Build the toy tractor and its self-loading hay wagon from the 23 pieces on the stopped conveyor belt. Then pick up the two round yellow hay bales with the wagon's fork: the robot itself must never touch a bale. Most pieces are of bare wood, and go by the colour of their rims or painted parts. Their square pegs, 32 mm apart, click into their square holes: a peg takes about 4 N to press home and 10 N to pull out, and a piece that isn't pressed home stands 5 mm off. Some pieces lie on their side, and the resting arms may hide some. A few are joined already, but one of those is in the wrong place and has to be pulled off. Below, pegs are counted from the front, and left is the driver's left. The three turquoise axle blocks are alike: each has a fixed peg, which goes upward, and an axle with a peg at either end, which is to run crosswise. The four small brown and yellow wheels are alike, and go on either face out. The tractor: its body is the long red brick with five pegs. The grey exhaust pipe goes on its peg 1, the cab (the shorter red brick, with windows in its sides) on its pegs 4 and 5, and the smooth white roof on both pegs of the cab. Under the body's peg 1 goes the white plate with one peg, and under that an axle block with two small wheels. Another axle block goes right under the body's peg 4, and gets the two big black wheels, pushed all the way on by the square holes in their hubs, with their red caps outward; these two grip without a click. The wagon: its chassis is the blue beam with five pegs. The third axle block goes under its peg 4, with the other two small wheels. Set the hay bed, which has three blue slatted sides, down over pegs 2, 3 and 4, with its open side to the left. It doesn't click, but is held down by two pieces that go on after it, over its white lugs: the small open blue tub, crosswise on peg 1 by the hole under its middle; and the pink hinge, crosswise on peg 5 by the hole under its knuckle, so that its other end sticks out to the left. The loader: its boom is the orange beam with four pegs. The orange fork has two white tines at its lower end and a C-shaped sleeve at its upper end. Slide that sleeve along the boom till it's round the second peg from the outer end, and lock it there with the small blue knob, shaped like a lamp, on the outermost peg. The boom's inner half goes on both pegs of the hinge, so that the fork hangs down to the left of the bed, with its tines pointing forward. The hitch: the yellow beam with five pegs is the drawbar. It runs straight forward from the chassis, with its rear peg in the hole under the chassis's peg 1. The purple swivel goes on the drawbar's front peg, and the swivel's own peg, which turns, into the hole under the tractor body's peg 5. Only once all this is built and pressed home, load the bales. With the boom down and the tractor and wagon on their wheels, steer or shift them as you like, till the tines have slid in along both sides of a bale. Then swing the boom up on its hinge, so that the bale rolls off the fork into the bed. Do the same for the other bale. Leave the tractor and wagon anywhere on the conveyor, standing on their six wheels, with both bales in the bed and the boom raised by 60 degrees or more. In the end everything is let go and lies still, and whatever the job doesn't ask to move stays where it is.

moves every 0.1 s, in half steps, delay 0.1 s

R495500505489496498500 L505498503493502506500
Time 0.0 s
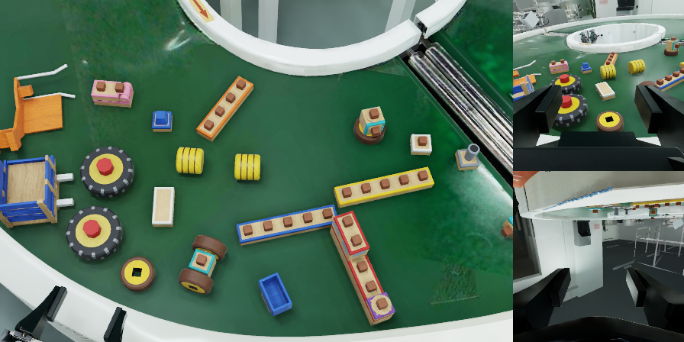C563 R592716283519513597402498519071 L450715312531510595406492532071

R490500510479494496500 L511496506486504509500
R481496518470488494500 L521492512477510515500
R474476524467484490500 L530478514477512515500
R465460536469476488495 L543464522476518513494
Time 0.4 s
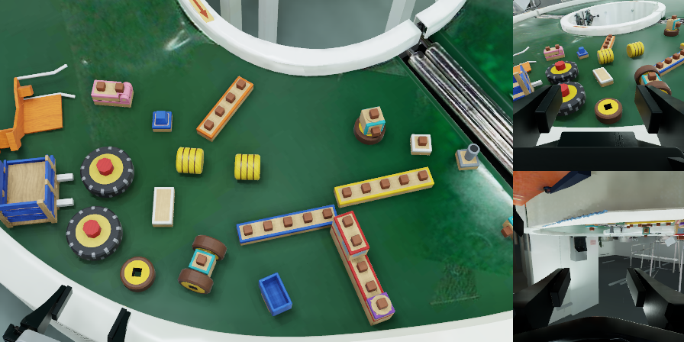C563 R590721285514528595401501515071 L451719313532525592407488536071

R458458543467472490495 L553462528476522511494
R450458555470466492492 L564460534477526509492
R452464555474468495495 L569460539478530504495
R461462547487470499500 L551464528488522500500
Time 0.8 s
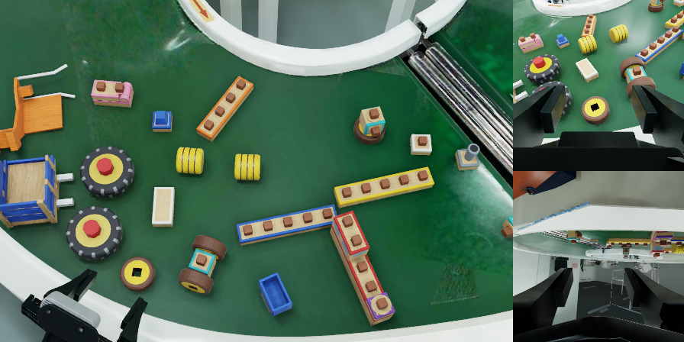C563 R583720290502549587400507498063 L459717316539544581413487548063

R457458558492464502495 L558462535489526496495
R444452573493456504495 L570460545489530494495
R433446591497452505500 L585456558490534492495
R430446598500452508500 L591456563491534488500
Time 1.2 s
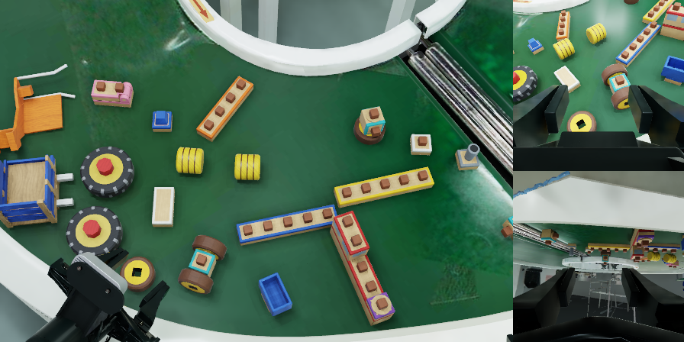C563 R576718300485558580403506478058 L468715323548553570422489562057

R433446600506452511500 L591458565493532485500
R431446600511452514500 L591458563496532480500
R437442593518456517500 L584456558499528478500
R442440585520462518500 L576454552501526475500
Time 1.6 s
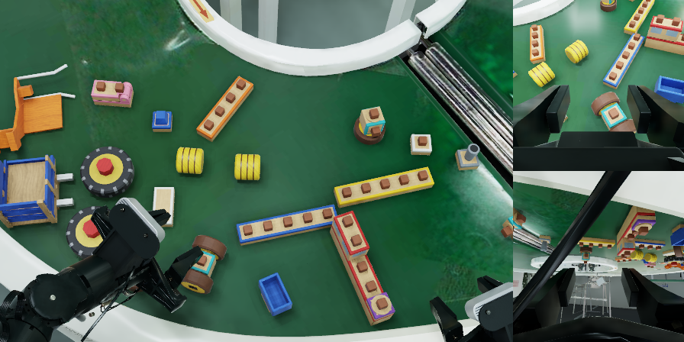C563 R569717317468560573409502458058 L480715335559556557434494575056

R447438572522468518500 L568452543503522475500
R449434562524470518500 L562448534505522474500
R454432536522476516500 L549448512505516476500
R456430513520480516500 L540444494506514478500
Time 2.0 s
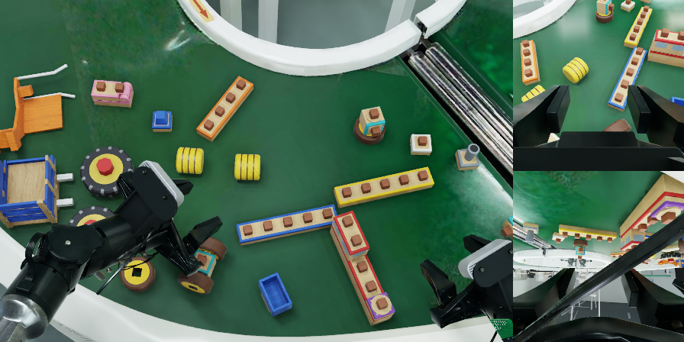C563 R568718329460557572413502450058 L486716346565555553439496579056

R457428501518482517500 L533442483504510479500
R456428497515482515500 L531440481504510479500
R458430494515482515500 L530440479504510479500
R458430494515482515500 L530440479504510479500
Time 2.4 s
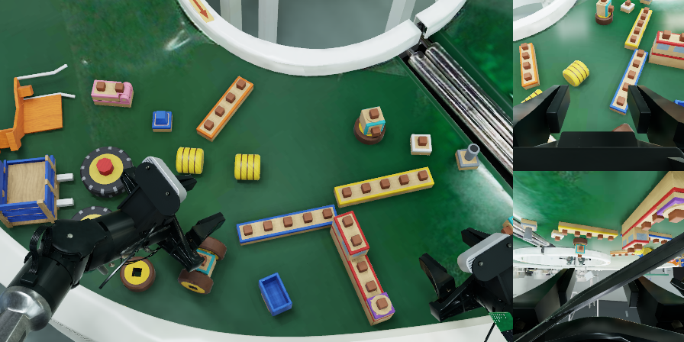C563 R567718331459556572414503449058 L487716347566554552439497580056

R462440492513484514500 L527450480503510483500
R467456490509486512500 L519464484501508487500
R475474489504490509500 L512480487501506494500
R482488491501492506500 L507492493
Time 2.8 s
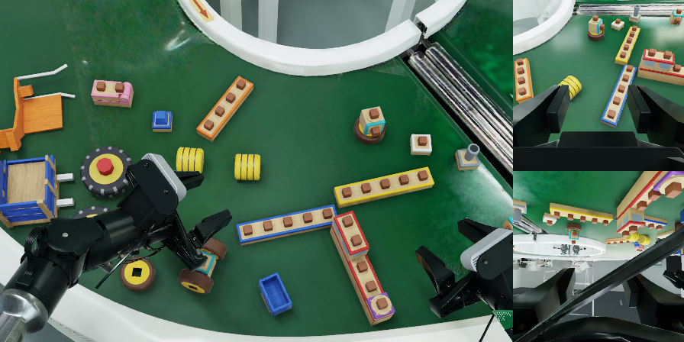C563 R564711331453549573416501445058 L490710345571548551442499582056

R489496494 L504496497
R495500497
hold
hold
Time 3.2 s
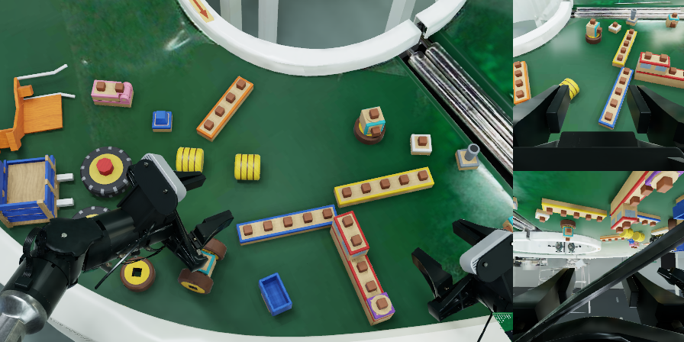C563 R562710330450548572418500443058 L491709345572547551443500582056

hold
R480512490488494500500
R459522478476488503500
R441540463461486500500
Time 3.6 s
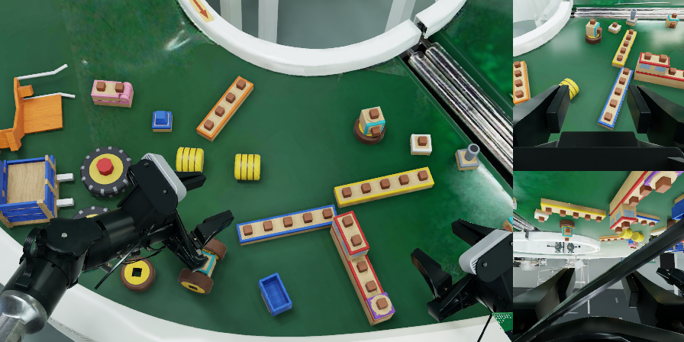C563 R561710330449550570419499442058 L491709345572547550443500582056

R433556453451484498500
R440570447441490490500
R450578447438494484500
R469580451439506474500
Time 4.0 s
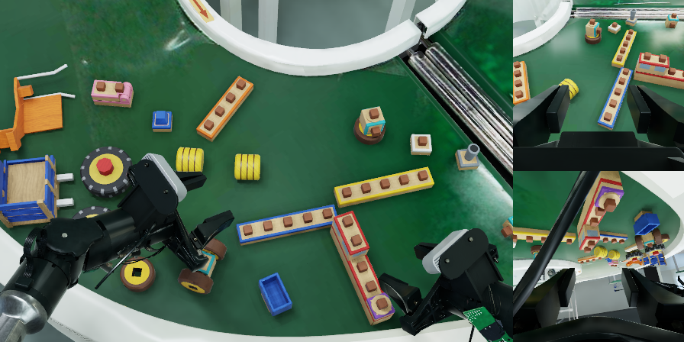C563 R550717322444566550425484436058 L491709345572547550443500582056

R485580456442512465500
R502570469452522457500
R515560483464526452500
R522544499480530453500
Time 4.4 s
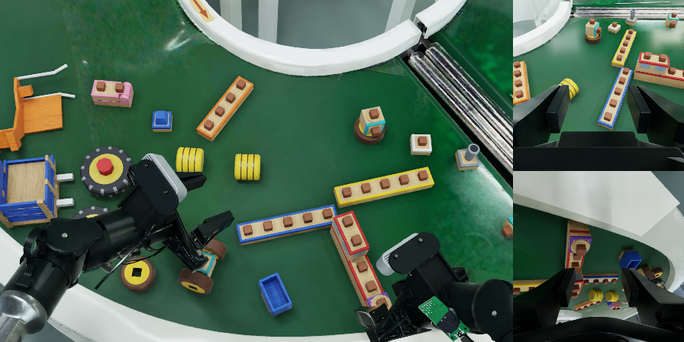C563 R545728312459588525419477446058 L491709344572548550443500582056

R527532513491530455500
R527518521500526461500
R526510527507522466500
R522506526510514478500
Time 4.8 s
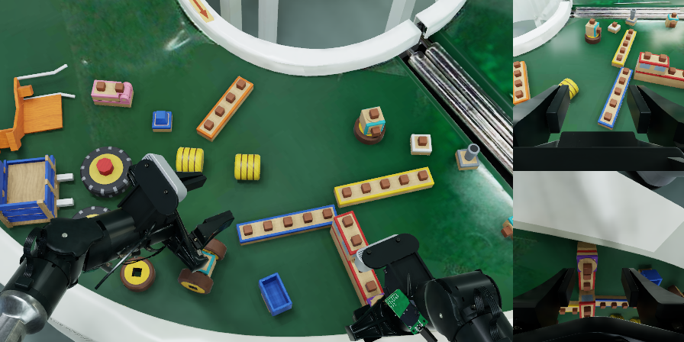C563 R547732310482597519409491460058 L491709344572548550443500582056

R517504525511506485500
R513502524510500490500
R511502524511498492500
R511500524512498491500
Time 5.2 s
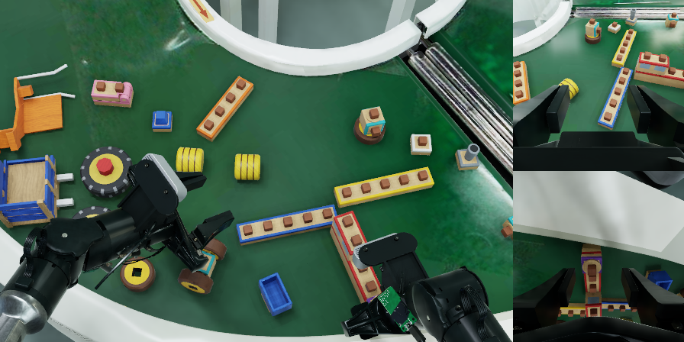C563 R548732311488597519406495465058 L491709344572548550443500582056

R513500524512498491500
R508500521511498494500
R505500515507498496500
R502502510
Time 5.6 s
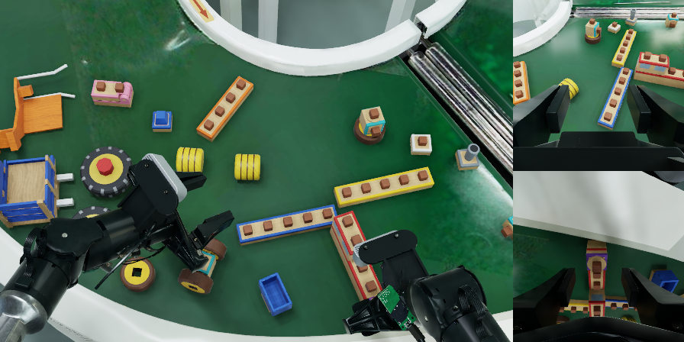C563 R549732313491597522407499464058 L491709344572548550443500582056

R501502504
hold
hold
hold
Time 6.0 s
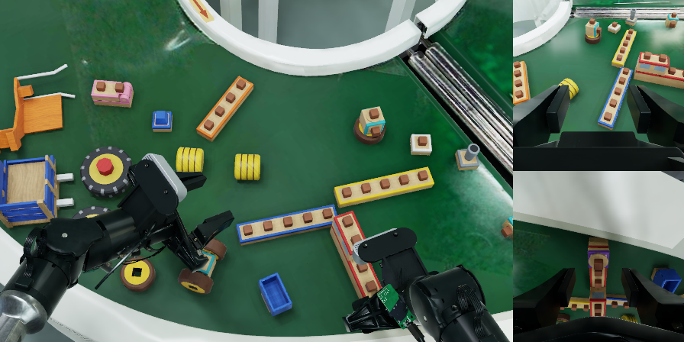C563 R549732314491597524407500464058 L491709344572548550443500582056

hold
R500520498
R499538496498500498500
R500544498
R498542500
R499526506
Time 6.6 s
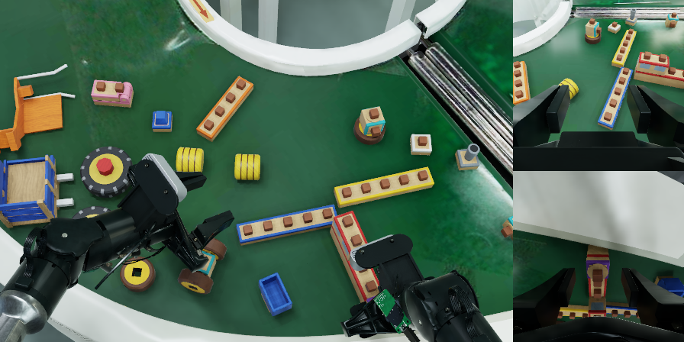C563 R549738313492597523407500464058 L491709344572548550443500582056

R500512508502500502500
R499504506
hold
R502500502500500500460
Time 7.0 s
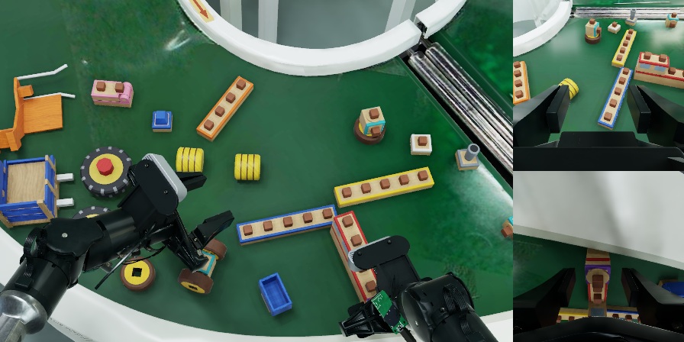C563 R549740314491597524407500464058 L491709344572548550443500582056

R502500500500500500460
R502500500500500500460
R502500500500500500471
R502500500500500500471
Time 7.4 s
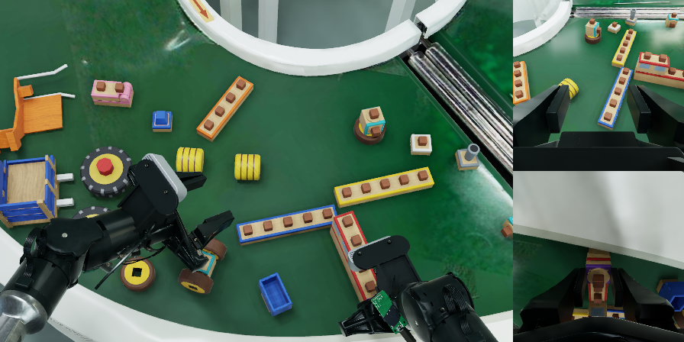C563 R549740314491597524407500464031 L491709344572548550443500582056

R502500500500500500471
R500480502
R498460502
R498450502
R499442504
R499452504
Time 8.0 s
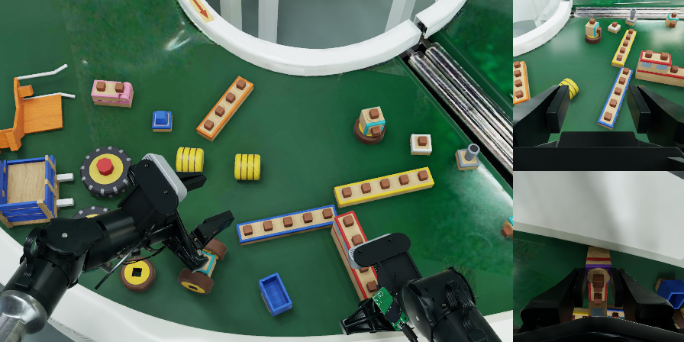C563 R549738314492597522407500464031 L491709344572548550443500582056

R500462502
R500472502
R498476502
R499478504
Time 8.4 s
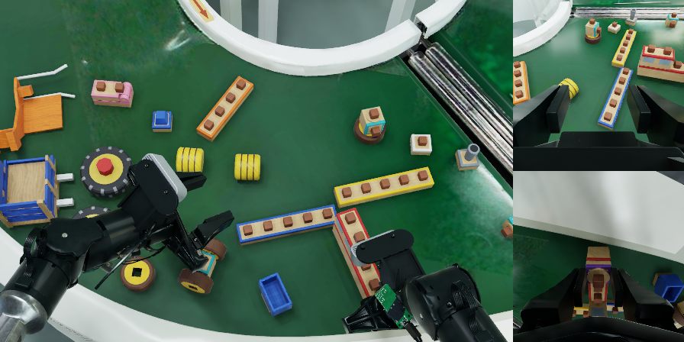C563 R549735313492597521407500464031 L491709344572548550443500582056

R497478505
R497480505
R497480505
R497482505
R499488504
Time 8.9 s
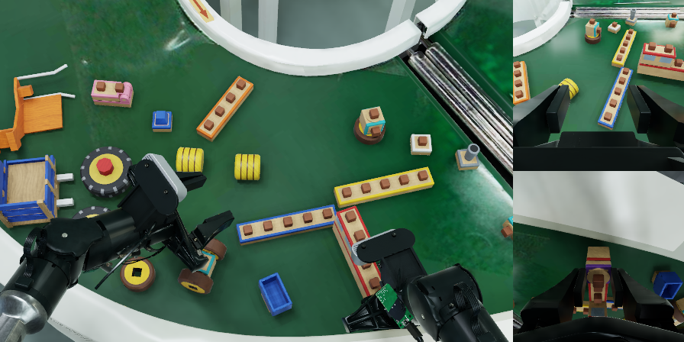C563 R549733314492597523407500464031 L491709344572548550443500582056

R500494502
hold
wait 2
R497494507502498502490 L495510503506500511500
R494486511505494503490 L491520506513500524500
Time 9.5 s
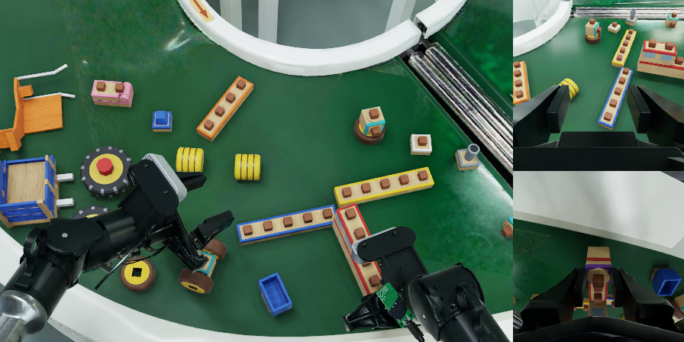C563 R549732314491597523407500464031 L491709344572548550443500582056

R493480516505492505490 L482526514522498536500
R491476518506490507490 L473528520530498545500
R490472519508490509490 L467524529537498550500
R488470519508488509490 L461522537542498555500
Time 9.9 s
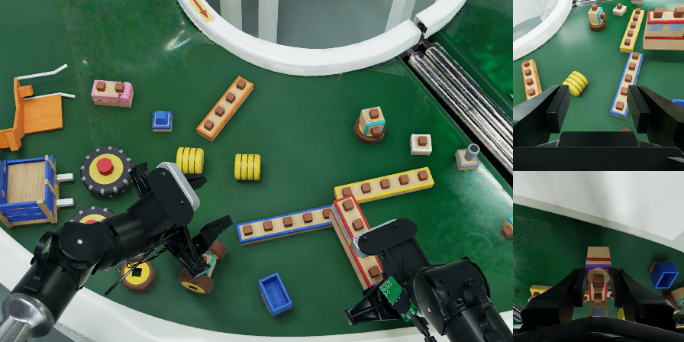C563 R549729317489596526408500460031 L490713345564555554447481583056

R488466521510488508490 L460514543546498556505
R488462521510488510490 L459508547551500557505
R488460523512488510490 L465498550554502554506
R488456523512488510490 L470488553556504554500
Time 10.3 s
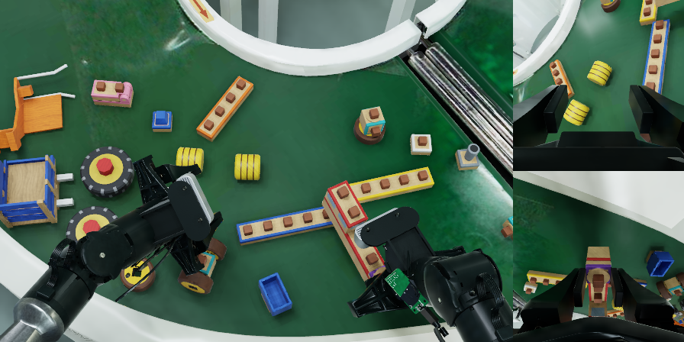C563 R548724320484594530411499454031 L487715350551557564460450577060

R486454523514488509490 L480480553560508553500
R486452523515486511490 L489470553563510550500
R486452523515486511490 L504460548567514545505
R486452523515486511490 L515452544568518543505
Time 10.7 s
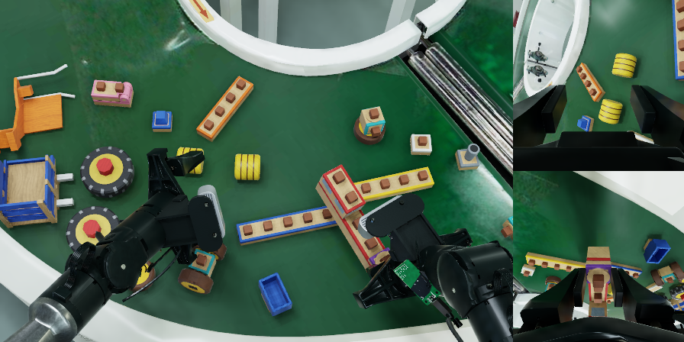C563 R547717324478591534415500447031 L486714355543552574483424563063

R486454523517488511490 L535444532569526537505
R484456522517488511490 L552436524572530530500
R484458522516488509490 L569434508572536524500
R484458522516488509490 L583430495572542520500
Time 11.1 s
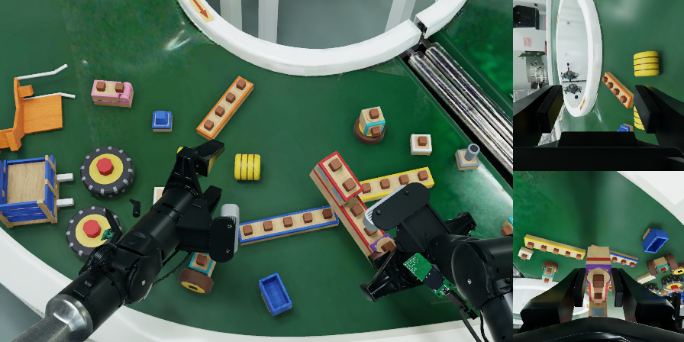C563 R547712327473588538419501441031 L492711358545541579510409541069

R484462522517490511490 L595432476570548512500
R484466520515492511490 L606432462567552509500
R482468520514492509490 L611438442564556501500
R482468522514492509490 L612442428558558496500
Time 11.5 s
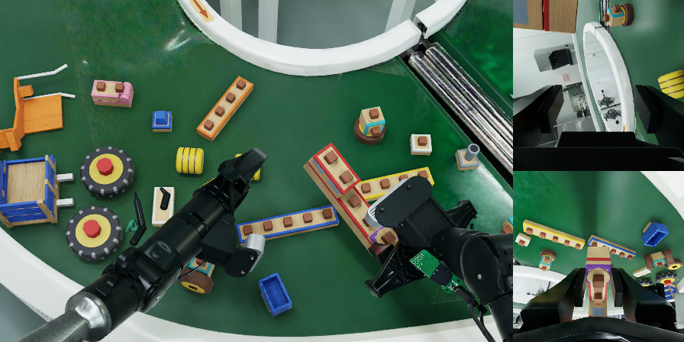C563 R546708329469586541423503436031 L505709355560527575529405511069

R482470522515494511490 L602448420549556492500
R482474522515494511490 L593452415543554489500
R482478522515496511490 L579454416536548484500
R482478524514496509490 L569456418531544483500
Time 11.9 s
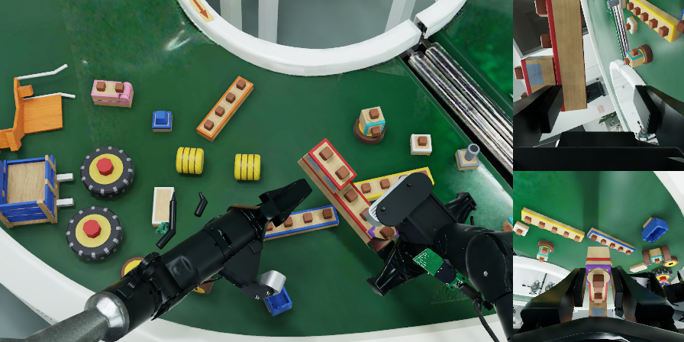C563 R545706330466584543427505432031 L520708346577518561534407485069

R484480522512500510490 L546454437523532483500
R487484517508502511490 L528454457519522482500
R487484517508502511490 L516454470514516481500
R487484515506502511490 L513454475512514481500
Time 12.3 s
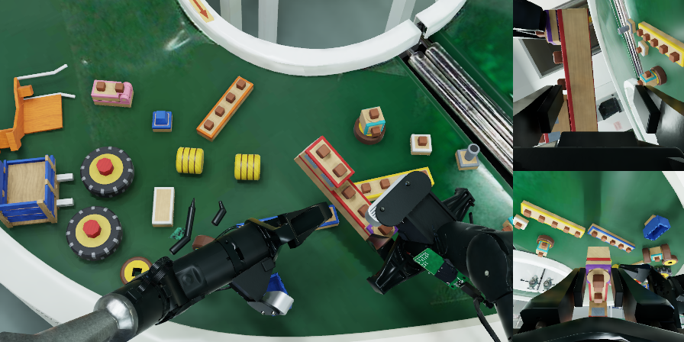C563 R545705331465583544428507431031 L525708340584515552531408476069

R487486515506502511490 L511454475512512481500
R487486515506504509490 L510454478512512481500
R490488512506502507490 L509456482511510483500
R494492509503502505490 L507460486509508486500
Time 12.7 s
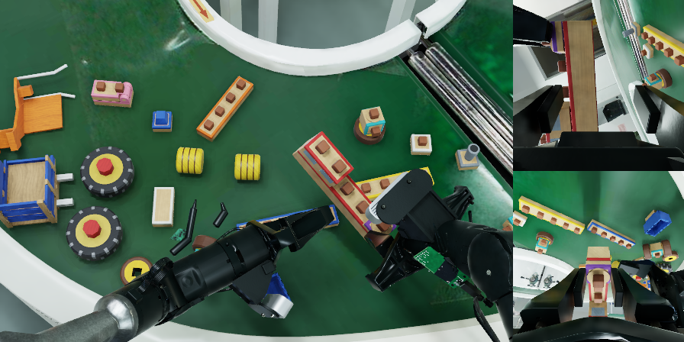C563 R544704332463581546428506431031 L526707338586512550529408473069

R495496505 L504468491506504489500
R498498502 L503474493504502489500
L500482498503500493500
L498490500
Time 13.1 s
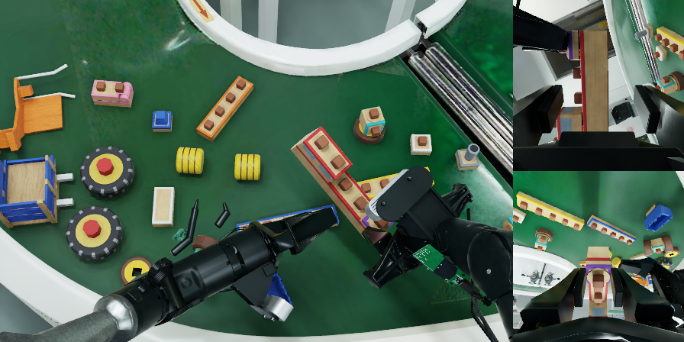C563 R543703333462580547427505432031 L527704336588507547524408469069

L498496502
hold
hold
hold
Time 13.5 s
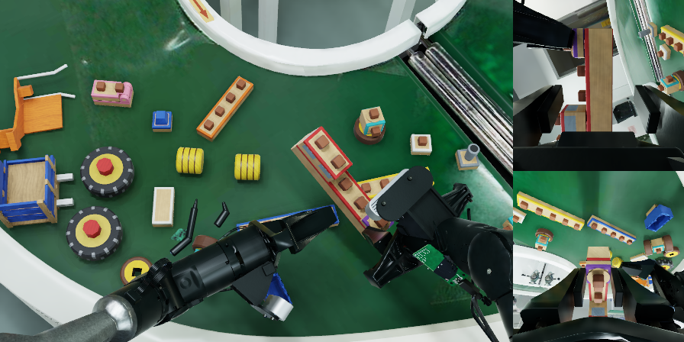C563 R543703333462580547427505432031 L527703337588506548523407469069

hold
hold
L521496502502502500500
L542492506502504498500
L552490514
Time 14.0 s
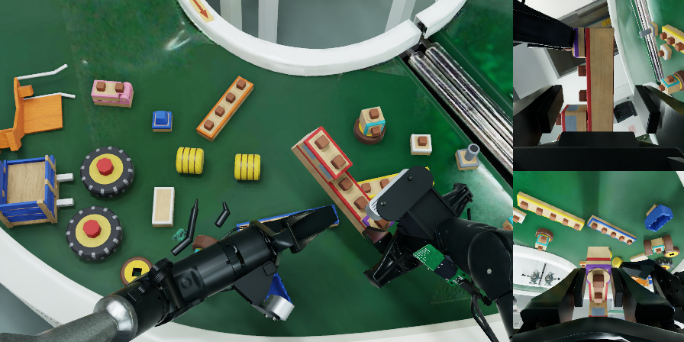C563 R543703333462580547427505432031 L528702337588505548522407469069

L549496520
L541502522
L537504521500500502500
L524510519498498502500
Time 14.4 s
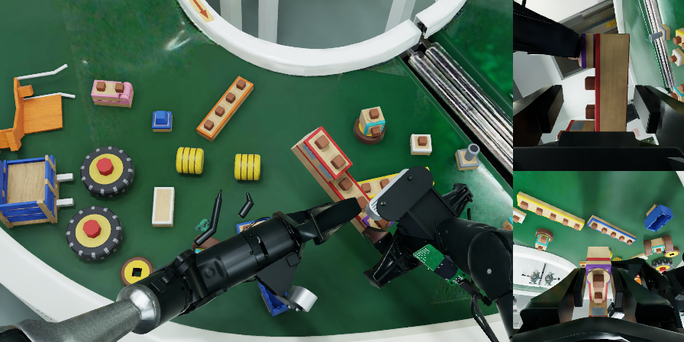C563 R543703333462580547427505432031 L536701339589503546520407468069

L512516520
L505514513
L504506509
L503498505
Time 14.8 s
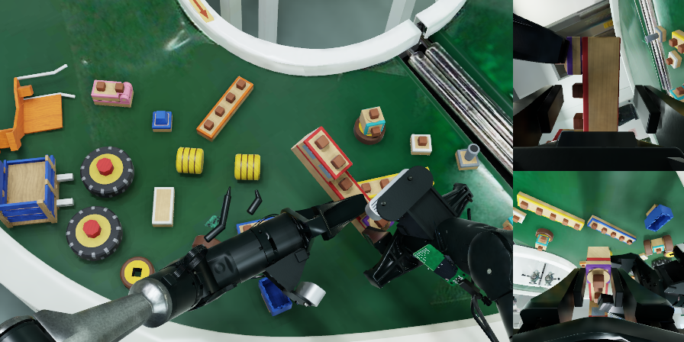C563 R543703333462580547427505432031 L538704341588505547521407470069

L501494506
L501494506502498502460
L501496506500498502460
L501498506500498502460
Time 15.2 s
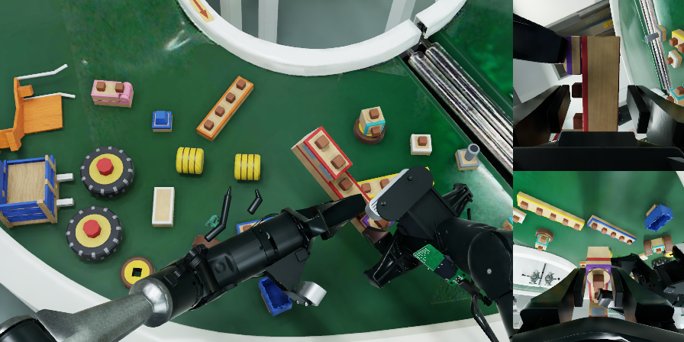C563 R543703333462580547427505432031 L538703341588504547521407469049

L499502504500500502460
L498502502500500500460
L500502502498500500460
hold
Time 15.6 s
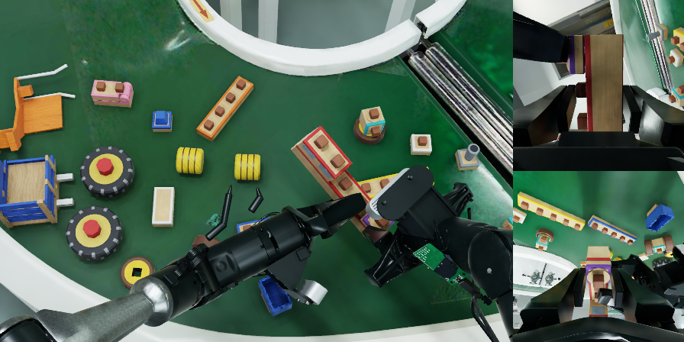C563 R543703333462580547427505432031 L538703342588504547521407469043

hold
hold
hold
R498492500502500502490 L495520505497498505490
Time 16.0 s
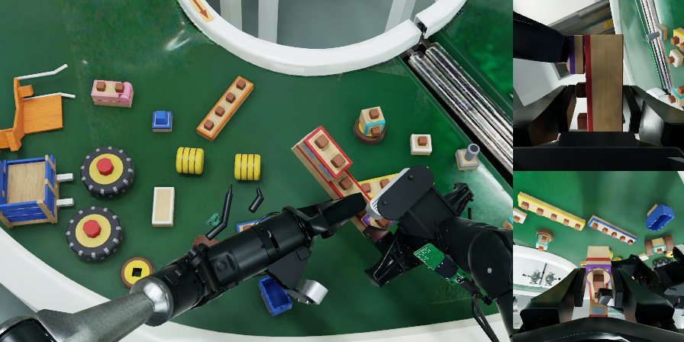C563 R543703333462580547427505432031 L538703342588504547521407469043

R498482502506500501490 L488538513494496511490
R499474504509502502490 L483554518491492516490
R499466506511502504490 L476570523490490520490
R499468506511502504490 L478568523490492520490
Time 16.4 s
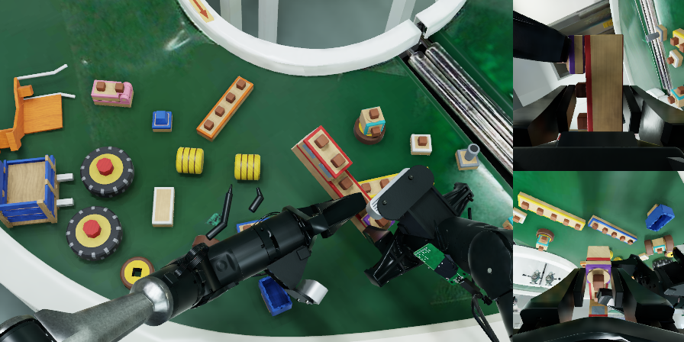C563 R543703333462580547427505432031 L538703342588505547521407470043

R502462508513502503490 L473580526489490525490
R502456508513502503490 L467592529485488528490
R502454508513502505490 L463602530486486530490
R502454508513502505490 L463602530486486530490
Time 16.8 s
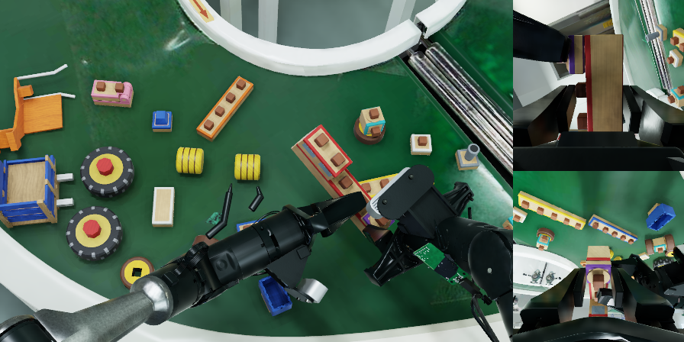C563 R543703334462579548427506432031 L538703342588505547521407470043

R502450508515502505490 L461608530484486532490
R502448508515504505490 L460614533483486534490
R504446507517504505490 L456618534483484534490
R502444508517504505490 L454622534481484537490
R502442510518504507490 L452626534481484537490
R504438509520504506490 L450632537479484539490
R504438509520504506490 L450630537481484539490
R504440509518504507490 L450632537481484539490
R504440507518504507490 L450632535479482539490
R504440507517504505490 L450632535479482539490
R504440507517504505490 L450632535479484539490
R504440507518504507490 L450632535479484539490
R504440507519502504490 L450632535479482539490
R504440507519504504490 L450632535479482539490
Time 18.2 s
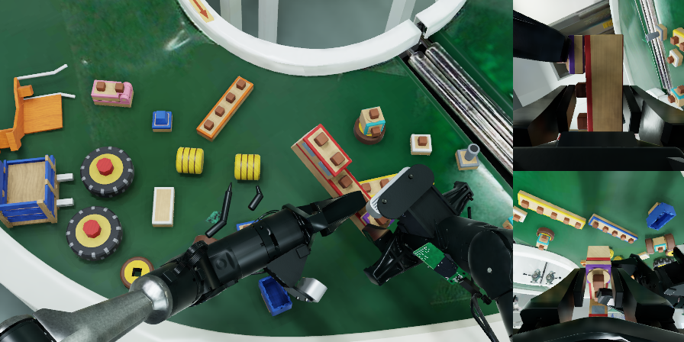C563 R543703334462579548426506432031 L538703342588505547521407470043

R504440507518504507490 L450632535479484539490
R504440507518504507490 L450632535479484539490
R504440507517504505490 L450632535479482539490
R504440507517504505490 L450632535481482539490
R504440507517504505490 L452632534481482539490
